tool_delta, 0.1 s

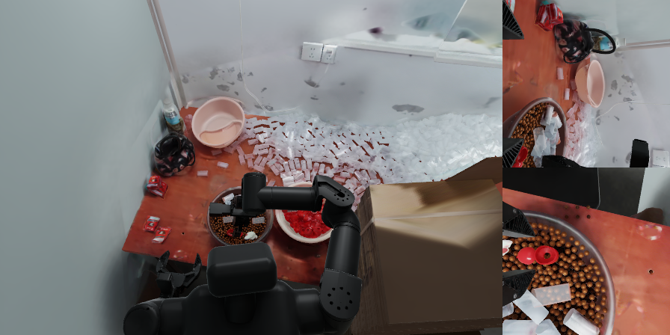R -96 1164 465, -23 97 -1, -3 0 100, 41. L -279 1095 353, 10 24 97, 99 1 -10, 108. Camera 1322, -2 84 55, 100 3 0

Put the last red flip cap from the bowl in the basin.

R507498502500502500499
